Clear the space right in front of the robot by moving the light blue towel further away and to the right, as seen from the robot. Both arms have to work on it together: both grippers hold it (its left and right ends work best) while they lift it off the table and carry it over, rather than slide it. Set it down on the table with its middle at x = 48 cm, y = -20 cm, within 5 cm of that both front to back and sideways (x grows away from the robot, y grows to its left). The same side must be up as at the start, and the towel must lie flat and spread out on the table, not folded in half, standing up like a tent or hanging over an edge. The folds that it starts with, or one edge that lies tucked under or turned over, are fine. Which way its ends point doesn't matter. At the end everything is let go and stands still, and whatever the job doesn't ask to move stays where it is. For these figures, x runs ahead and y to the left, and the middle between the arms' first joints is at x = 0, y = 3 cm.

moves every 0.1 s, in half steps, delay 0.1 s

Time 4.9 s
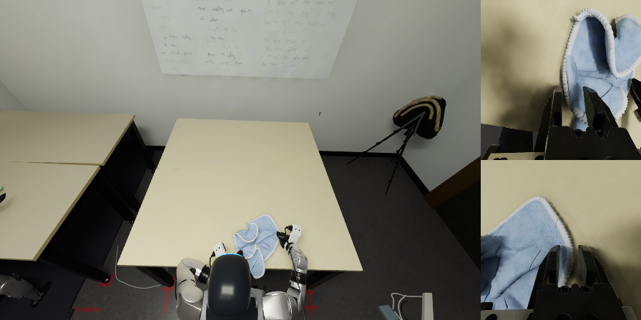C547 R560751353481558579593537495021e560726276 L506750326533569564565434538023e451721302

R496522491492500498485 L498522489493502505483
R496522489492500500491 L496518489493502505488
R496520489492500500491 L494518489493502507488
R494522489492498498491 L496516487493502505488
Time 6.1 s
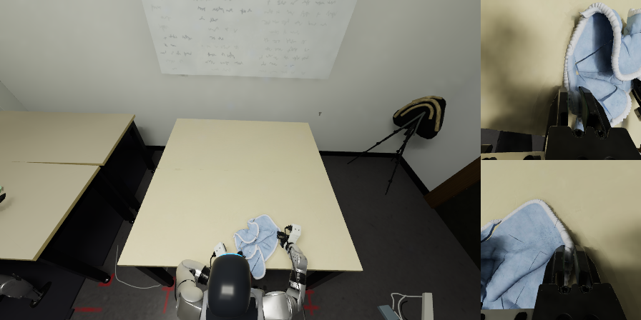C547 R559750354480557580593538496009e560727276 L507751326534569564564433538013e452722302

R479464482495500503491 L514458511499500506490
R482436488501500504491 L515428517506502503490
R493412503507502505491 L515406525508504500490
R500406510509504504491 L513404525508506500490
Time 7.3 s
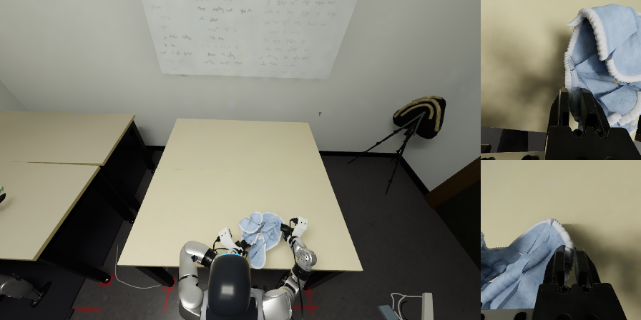C547 R561729354486554583591540489009e559724286 L511731333533571563573439531011e456704314

R494498501 L502486509505500495490
R496502499 L503492507
L502496502
hold
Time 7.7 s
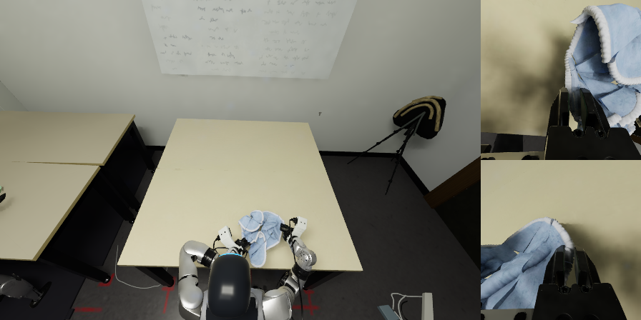C547 R560729355485554583591541490009e559724286 L511728334534568565571436529011e456704314

hold
hold
hold
hold
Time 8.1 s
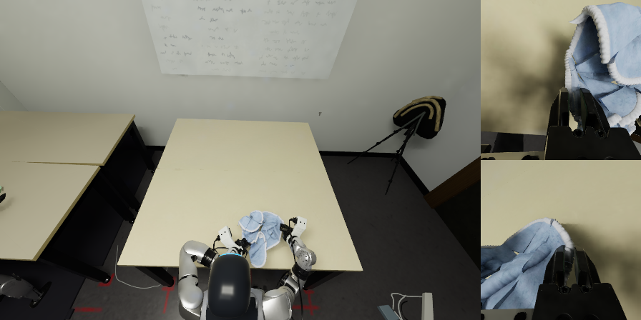C547 R560729355484554583591541491009e559724286 L511728334535568565571436529011e456704314

hold
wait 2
R510484510502506500492 L506484522502504502490
R520468522504512503492 L512468541506510503490
R537462540507520504492 L523456580509518504490
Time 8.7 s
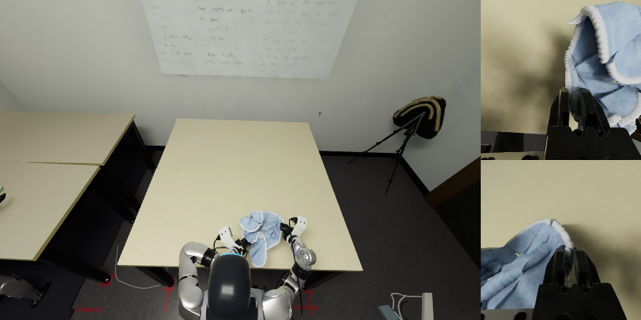C547 R560728355485554583591540490009e559724286 L512728334535569564571436529011e455705313

R545470550507526505492e515476519 L529448610516526503490
R556488558507530504492e517480509 L530470626516528503490
R546502564509530504492 L521492631515528505490
R545528564508530502492 L528528618511530506490
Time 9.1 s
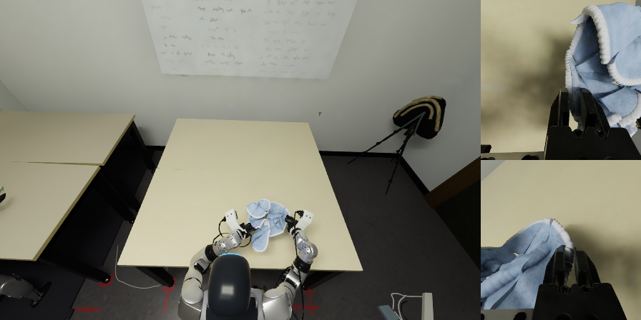C547 R568722363497550587588543479009e560720291 L518722350543565562574435516011e463719307

R547542560508530500492 L534548607507530504490
R541570549506524499492 L530578585504524503490e541460518
R534588543508520500492 L527600569504520503490e557462511
R531590529507512497492 L512606541504514503490
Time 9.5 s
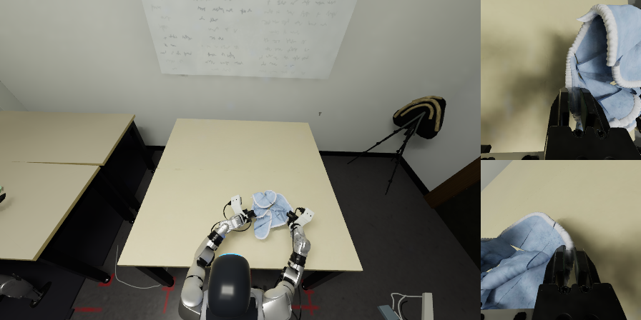C547 R576732374511546588582546466009e558720293 L524731371554562558576435499011e468710312

R531590516503508496492 L493598527505508505490
R522558511494504497492 L492564511507506505490
R517538505486502497492 L488538508507502505490
R509520504486500497492 L502514502506504503490
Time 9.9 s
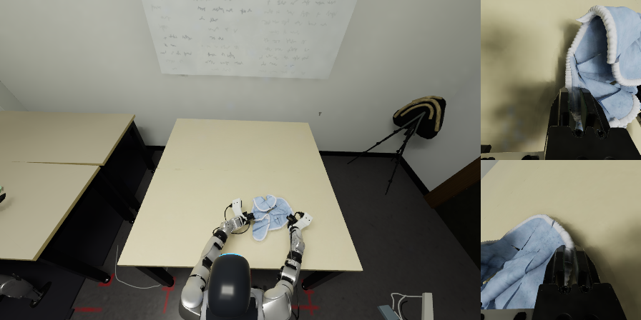C547 R581747376516547587580545461009e557720294 L524747375556562555576435496011e475708312

R508514502488498498492 L502508502
R504506503494498499492 L500504502
L506496501504504501490
L504494501
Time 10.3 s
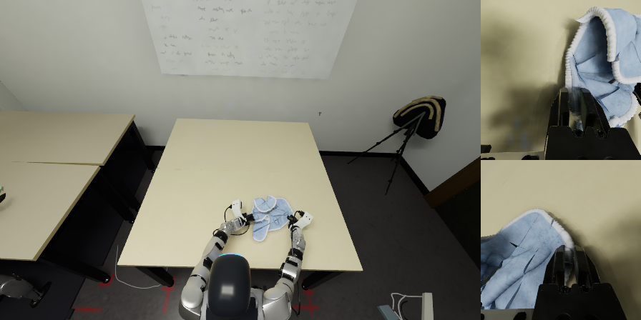C547 R582749376516551584581543459009e558717296 L524749375556561556576435495011e476708312

R502494502 L504494501504504503490
R502494502 L504492501506504503490
R499494504 L502494500503502505490
R499494504 L504494501
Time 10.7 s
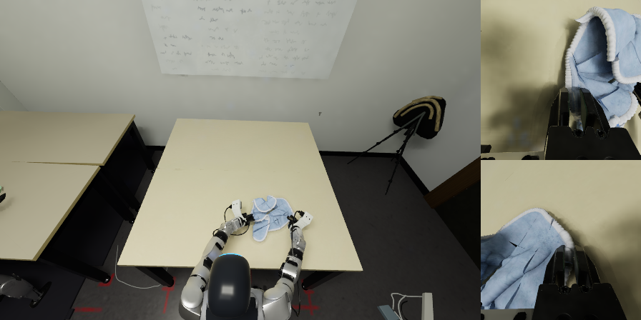C547 R582749376516552584581543459009e558717297 L524749375556561556576435495011e476708312

R500496502
hold
hold
hold
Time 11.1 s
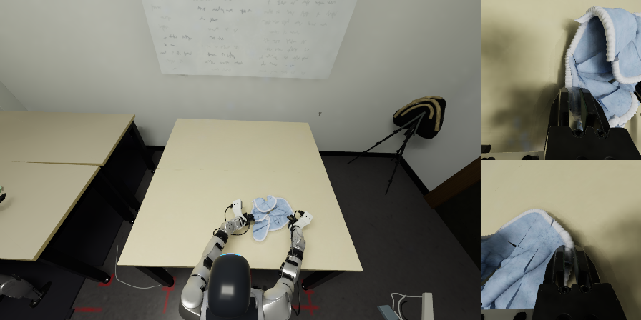C547 R582749376516552584581542459009e558717297 L524749375556561556577436494011e476707312

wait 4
R508502502 L500500500
R516504503 L498500498
R516508501498502500522 L498500498500500500522
R508510500498502500522 L498502498500500500522
R504504499500500500516 L494506501498500500516
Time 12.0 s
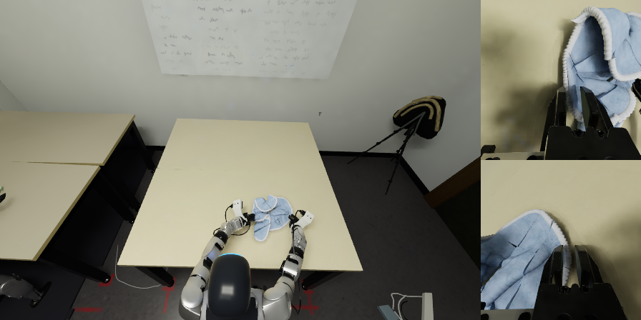C547 R583749377516551584581542459013e558715298 L525748375556560556577436492016e476708312

L494504501
L494506501
hold
hold
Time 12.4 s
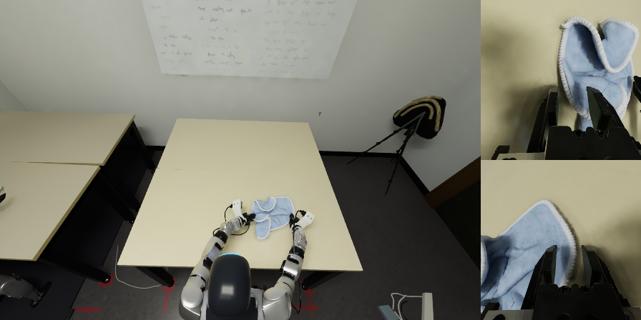C547 R584749377516551584581542459029e559715298 L524749375556561556577436492032e475708312

R496488489 L492486490
R492472476 L483470482
R488450459 L482442468
R483434452 L481420464
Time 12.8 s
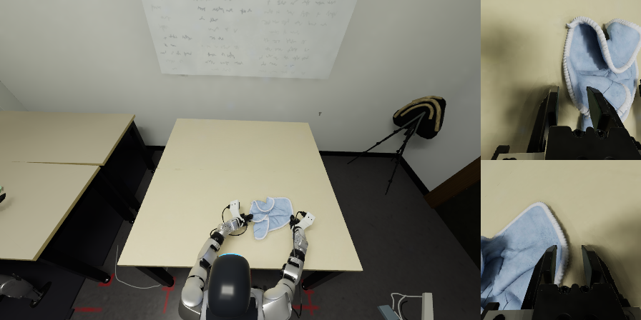C547 R584748373517553583581540458029e559718295 L520748373554563556578438494032e470712311

R482432447 L473418460
R482432447 L475418462
R489454465 L487442475e494518489
R493480482 L494472489e508514491
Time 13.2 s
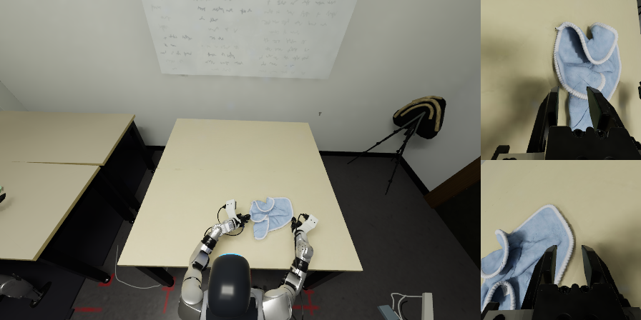C547 R582736365517551584581541459029e560722288 L515736367555562556578437493032e462716309

R499498494 L494490501
R501504496 L491494506
R501502496 L495498503
R501502496 L497498504
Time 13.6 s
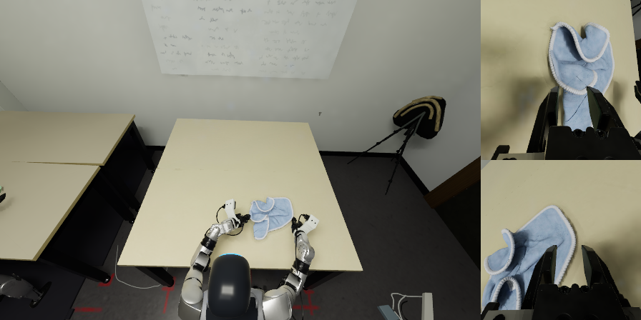C547 R582735364516551584581541459029e560722287 L515733366557561556576436492032e463718308

R499504496 L498500502
R501502496
hold
hold
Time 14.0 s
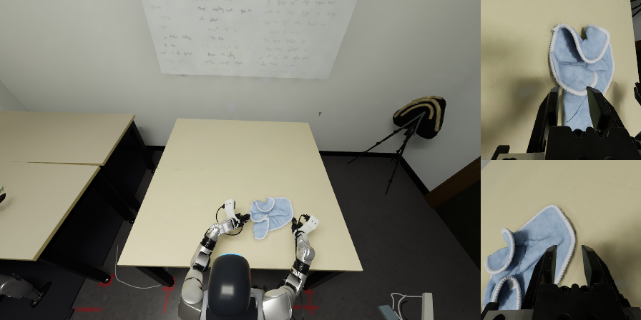C547 R582735364516551584581542459029e560722287 L515733366556561556576436492032e463718308

hold
hold
hold
hold
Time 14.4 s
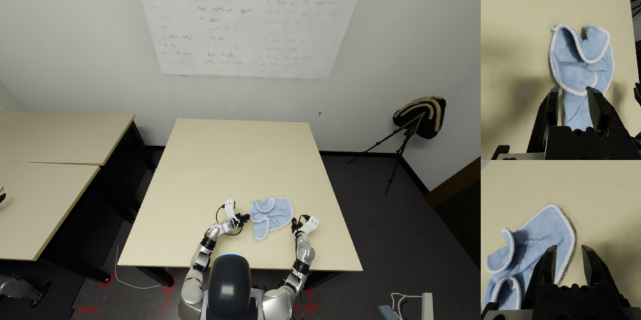C547 R582735364516551584581542459029e560722287 L515733366556561556576436493032e463718308

hold
hold
hold
hold
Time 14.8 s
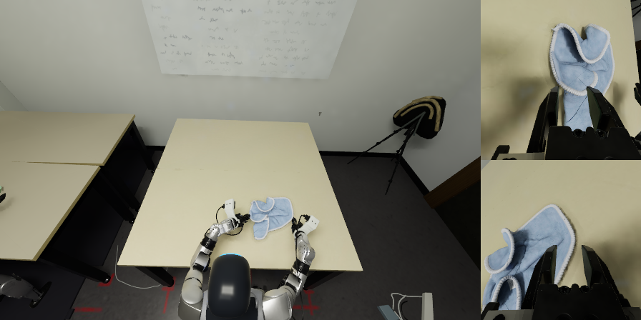C547 R582735364516551584581542459029e560722287 L515733366556561556576436493032e463718308

hold
hold
hold
hold
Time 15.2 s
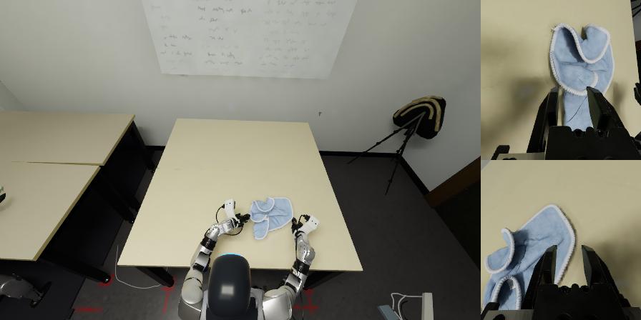C547 R582735364516551584581542459029e560722287 L515733366556561556576436493032e463718308

done
